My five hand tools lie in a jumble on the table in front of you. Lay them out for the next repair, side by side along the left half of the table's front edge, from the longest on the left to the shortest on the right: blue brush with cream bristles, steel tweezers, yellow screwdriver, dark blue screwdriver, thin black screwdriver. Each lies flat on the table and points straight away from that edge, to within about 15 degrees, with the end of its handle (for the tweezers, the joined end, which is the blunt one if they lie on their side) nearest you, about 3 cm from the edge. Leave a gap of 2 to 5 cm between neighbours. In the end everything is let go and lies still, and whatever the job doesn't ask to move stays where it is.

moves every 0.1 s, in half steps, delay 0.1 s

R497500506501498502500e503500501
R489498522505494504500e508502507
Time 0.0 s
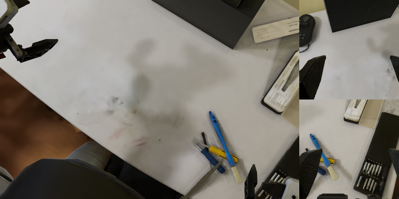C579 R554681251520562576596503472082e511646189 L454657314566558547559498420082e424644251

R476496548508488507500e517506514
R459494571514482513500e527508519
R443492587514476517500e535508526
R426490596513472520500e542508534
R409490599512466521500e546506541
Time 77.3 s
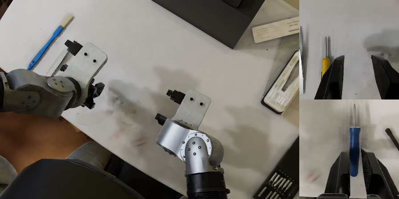C579 R513708271510599514589498454012e519648225 L471698298528589536580500440033e422628275

R486506503
R486502503
R483500503
R484498504
R484498504
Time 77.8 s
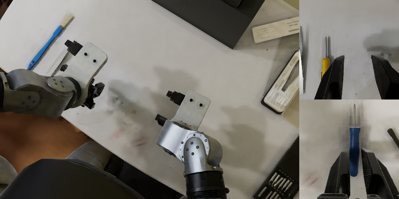C579 R513709271510599514589498454012e519647226 L471698298528589536580500440033e422628275

R483498503
R483498503
R485498502
R485498502
R483498503
R485498502
R485498502
R483498503
R485498502
R485498502
R483498503
R485498502
R485498502
R483498503
R485498502
R485498502
R485498502
R485498502
R483498503
R488498502
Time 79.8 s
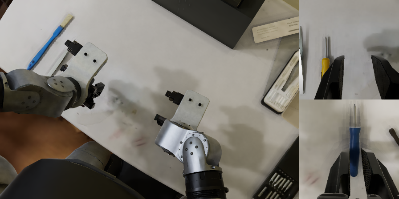C579 R512709271510599514589498455012e519647226 L471698298528589536580500440033e422628275

R492498502
R492500502
R494500501
R494502501
R494502501
R486494503502502508521
R476486506504502511521
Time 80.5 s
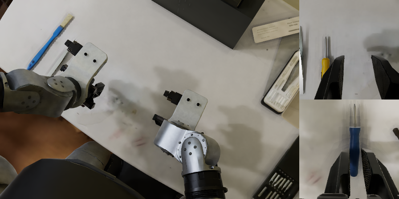C579 R511709271509599515589499455014e519648225 L471698298528589536580500440033e422628275

R479470507503500510515
R484462504502500508500
R511452496502494503500 L524498482501498502500
R535448489504490503500 L550498466499494503500
R544450489505486502500 L556498457497494502500
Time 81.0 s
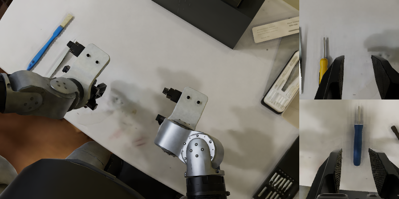C579 R512703271506598517590502456031e520648224 L474698297528589537580500440033e424630275

R551468485505484502500 L547498458496492505500
R558484481504482500500 L546498456496492505500
R568494478504480500500 L554498454495492503500
R543494490504486503500 L533500468497496502500
R544496492505486502500 L531502469497496504500
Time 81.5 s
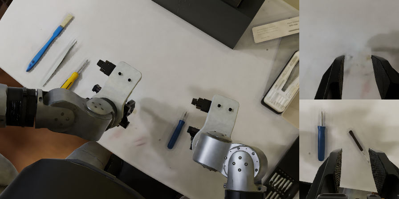C579 R526698267506598519594500467031e531646219 L487697288525589537583499445033e432638274

R555500488504484500500 L536502466498494505500
R578502480504480495500 L554500456495494503500
R547502490503484498500 L530502472497494504500
R547502490503486498500 L529502470497494504500
R558502488506484499500 L540502464497494504500
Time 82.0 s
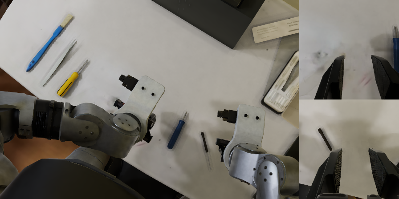C579 R538699263504598522598501479031e541640215 L496696281522590537585500448033e441644271

R581502480506484494500 L554500456495494503500
R557502487503488498500 L533502473497496504500
R527500499502494499500 L528508475498496505500
R513500502 L530512472499496503500
R512498500 L534512470
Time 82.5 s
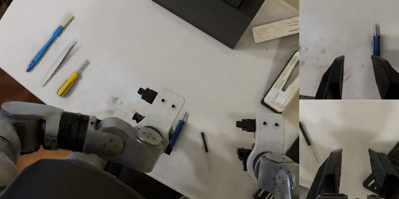C579 R547699260502597524599501489031e547635213 L505697275519591536588500452033e450647268

R511496503 L523512480501496502500
R513496502 L523508483
R510496501 L521506484
R512496500 L514504488
R513496502 L507508492
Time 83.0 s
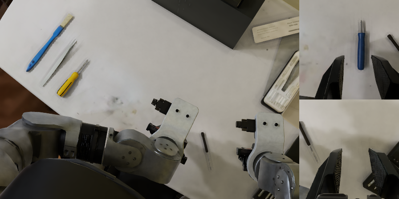C579 R547699260502597524599501489031e547635213 L510699271518592536589501455033e456649264

R510496501 L505512493
R513496502 L507514492
R513496502 L506516490
R513496502 L504512491
R512496500 L504506491
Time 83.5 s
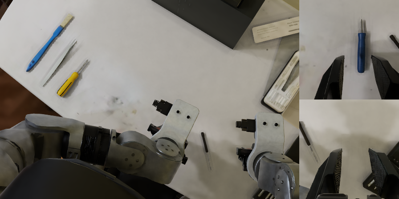C579 R547699260502597524599501489031e547635213 L511701271517591537589501455033e457649264

R513496502 L505502488
R513496502 L505500488
R512496500 L505500488
R513496502 L505500488
R511496503 L505500488
R512496500 L505500488
R513496502 L502500492
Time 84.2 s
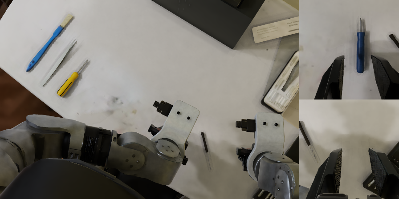C579 R547699260502597524599501489031e547635213 L511702271518591536589501454033e457649263

R511496503 L500500496
R513496502
R513496502
R513496502
R513496502
R513496502
R510496501
R508496502
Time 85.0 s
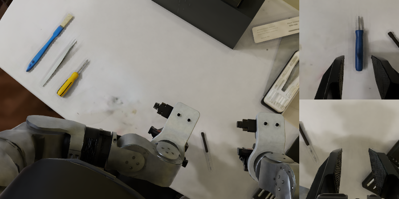C579 R548699260502597524599501489032e547634213 L511702270518592536589501454033e458649263

R505498502
R504498503
R504498503
R504498500
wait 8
L503514501
L507526501
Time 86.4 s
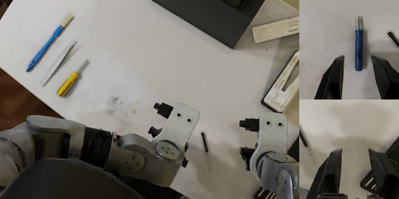C579 R549699260503597525599500488032e547634213 L511702270518591536589500454033e458649263

L506534503
L508532502
L505524504
L503518505
L502512503
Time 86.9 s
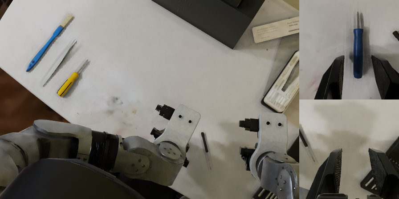C579 R548699260503597525599500488032e547634213 L512708270518592536589501454033e460649261

L503508501
L503504501
L504504500
L504502500500500500467
L503502501501500502467
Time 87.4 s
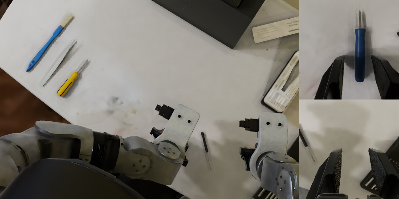C579 R548699260503597525599500488032e547634213 L512710270518592536589501454026e461649261

L504500500500500500482
L503500498500500500489
L502500499500500500489
L502500499500500500489
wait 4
L502490492494500501490
L505480484488500500490
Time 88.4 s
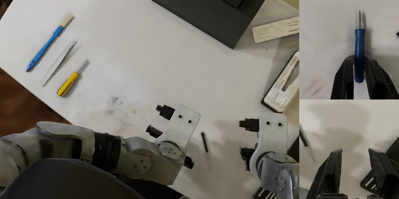C579 R548699260503597525599500488032e547634213 L512710270517592536589501454012e461649261

L505458484490500499490
L503442494
L502460503500500500490
L502484508503502498490
L498502513507500501490
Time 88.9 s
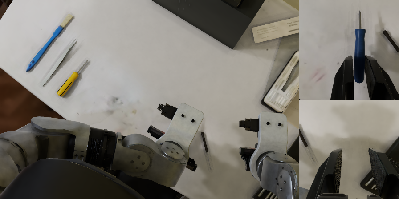C579 R548699260503597525599500488032e547634213 L513702269518593533589500454012e459649262

L499502510
L499502507
hold
hold
hold
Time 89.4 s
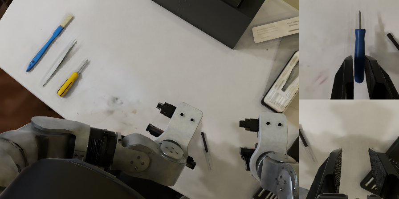C579 R548699260503597525599500488032e547634213 L512703270517592536589502454012e459649263

hold
hold
R486498503501494502490 L474498515500504500490
R472498507501490502491 L446496526500506500490
R467498507500488500495 L437494523499508498490
R462498505500486500500 L442492514495508496490
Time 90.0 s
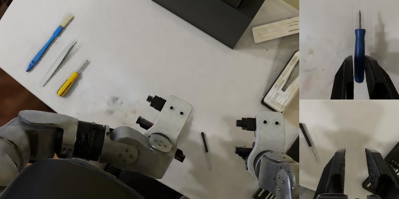C579 R546698261502597525600500491023e547634213 L506703274517591538588503453012e453648265

R459498505500484500500 L440492520495508496490
R458498507498484501500 L440492520495506498490
R456498506499484503500 L438492521496506497490
R456498506499484503500 L435492523496508497490
R459496509501484502500 L436494524497506499490
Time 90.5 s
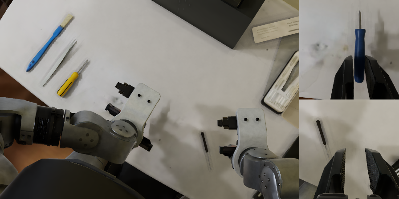C579 R539698262500597525600500501023e546636214 L492702280520591536585502448012e439644270

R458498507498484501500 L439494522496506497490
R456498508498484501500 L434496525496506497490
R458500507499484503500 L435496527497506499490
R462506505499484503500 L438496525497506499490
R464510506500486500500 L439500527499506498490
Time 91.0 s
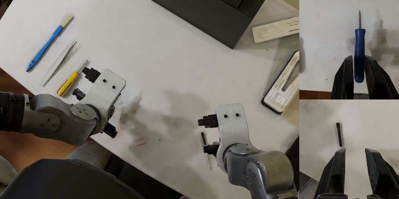C579 R532697264497597525599500512023e544637217 L477701285522592533582500443012e426635273

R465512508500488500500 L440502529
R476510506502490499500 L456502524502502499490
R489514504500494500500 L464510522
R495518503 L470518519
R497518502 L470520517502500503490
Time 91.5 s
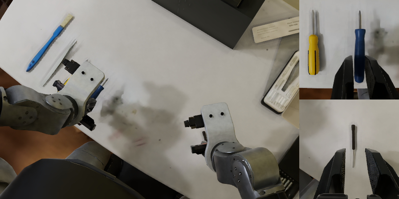C579 R527700264495597525598501518023e543638218 L468702289525592531580498440012e421630273

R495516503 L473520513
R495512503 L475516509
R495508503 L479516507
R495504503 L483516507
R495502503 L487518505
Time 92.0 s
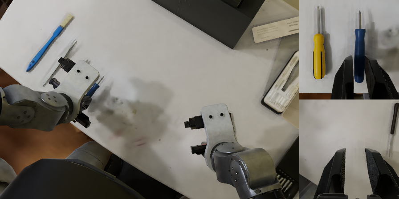C579 R528702264495597524598501518023e542638219 L466706290525592531580498439012e421630272

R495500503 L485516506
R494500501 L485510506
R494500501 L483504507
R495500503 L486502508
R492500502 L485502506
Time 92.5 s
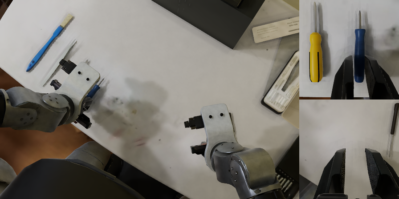C579 R527702264495597524598501518023e542638219 L466708290525592531580498439012e422632272

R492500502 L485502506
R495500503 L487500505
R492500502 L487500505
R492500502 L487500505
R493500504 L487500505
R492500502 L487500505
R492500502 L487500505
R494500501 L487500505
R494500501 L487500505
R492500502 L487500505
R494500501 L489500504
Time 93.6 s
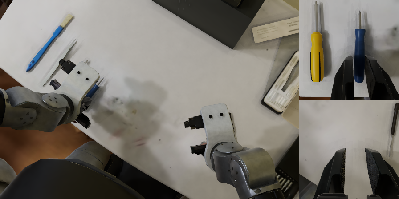C579 R527702264495597524598501518023e542638219 L465708290525592531580499440012e422632272

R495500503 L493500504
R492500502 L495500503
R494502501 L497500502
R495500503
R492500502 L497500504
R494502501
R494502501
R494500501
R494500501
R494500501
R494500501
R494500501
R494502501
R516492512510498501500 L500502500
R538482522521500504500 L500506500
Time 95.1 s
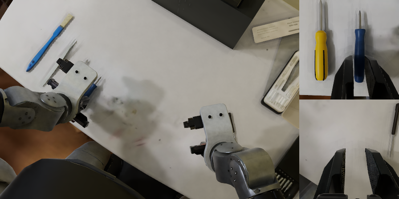C579 R527702264494597525598501518023e543638218 L464708291524592532580500440012e422632272

R552476531530500504500 L507500492496498497521
R549476535531500506500 L515492482493496495521
R545488532531500506500 L515478482493496495515
R551500529528500505500 L508466489495498498500
R536514519519500501500 L509452500499500498500
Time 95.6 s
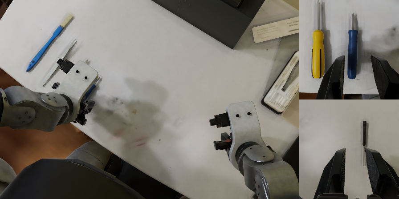C579 R538699270491590543598501518023e547634214 L465706290524592530581498442032e421631272

R521520509509500500500 L517448502501502497500
R508522502 L519452505
R504516500 L523472512503504496500
R503508498 L522490515504504495500
R503504498 L521500518505502497500
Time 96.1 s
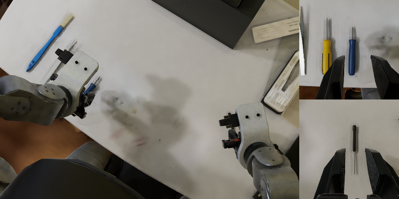C579 R541702272490587548598501517023e547635213 L467698293525591532581499441032e420626274

L516502516505502497500
L514502517505502497500
L513502516505504497500
L516500516505504497500
L515500515506504499500
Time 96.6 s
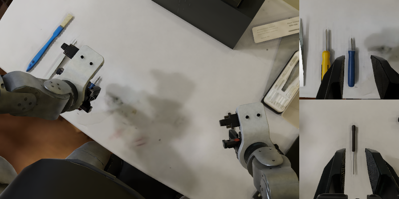C579 R541702272491587549598501517023e547635213 L470698296527590535580499441032e421627275

L512502509
L509502504
L505500502
L506500499
L506500499
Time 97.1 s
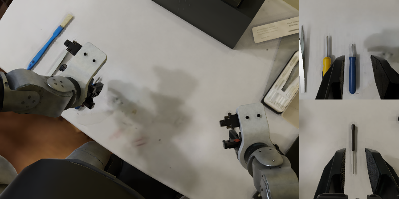C579 R542702272491587548598501517023e546635214 L471699298527589537580500440032e422628275

L506498499
L506500499
L506500499
L506498499
L506498499
L506498499
L506498499
L506498499
L506500499
L503500498
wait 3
R498514505
R497528511
R498532513
R503528514
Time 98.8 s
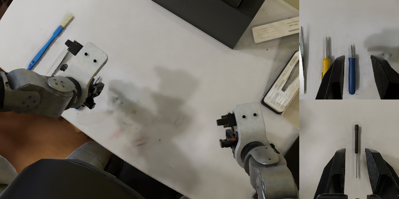C579 R540705273490587548598502517023e545637215 L471699298527589537579500439032e423628275

R503522510
R505518504
R505510502
R505506504
R503504505
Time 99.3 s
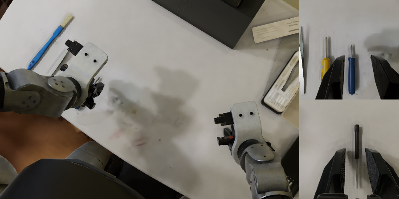C579 R540710274491587548599501517023e542639218 L471699298527589536579500439032e423628275

R502504503
R501500502501498497477
R501500502499498498477
R500500500499498498491
hold
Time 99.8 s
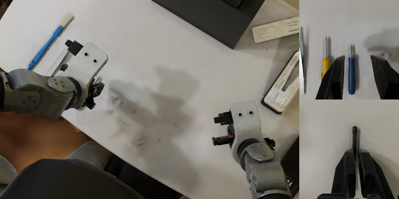C579 R540710275490587549598501518004e542639219 L471699298527589536579500439032e423628275

hold
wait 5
R496488505502504503497
R490476510504506507497
R491454512504506507497
R494438510504506507497
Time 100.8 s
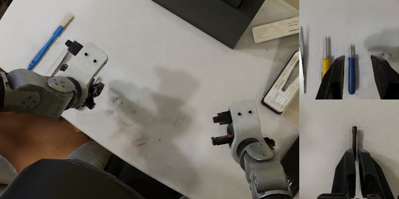C579 R540708275490587549598501518004e543638218 L471699298527589536579500439032e423628275

R497458504502502503497
R497482502501498502497
R503502498499498498497
R508504498500498496497
R509502500
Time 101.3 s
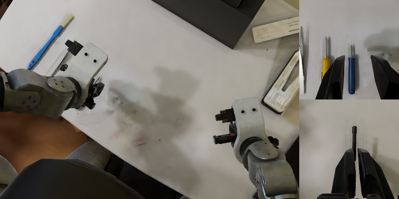C579 R540703274490587548598502517004e545636216 L471699298527589536579500439032e423628275

R506498503
R505498504
R505498504
R505498504
R505498504
R505498504
R503496505
R503496505
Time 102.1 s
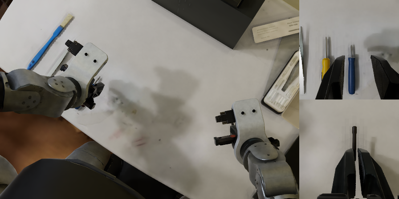C579 R540704274491587548598500518004e545636216 L471699298527589536579500439032e423628275

R503496505
R503496505
R503496505
R503496505
R503496505
R503496505
R502496503
R502498503
R502498503
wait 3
R485498494500484500497
R471496484500470500497
R458496478500456500497
R450498475500454500497
R450500475500452500497
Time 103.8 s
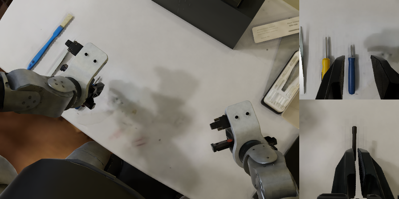C579 R536703272483587546594500534004e547635215 L471699298527589536579500439032e423628275

R449500474500454500497
R450498473498454501497
R450500473498454501497
R452500472498454501497
R453500469498454501497
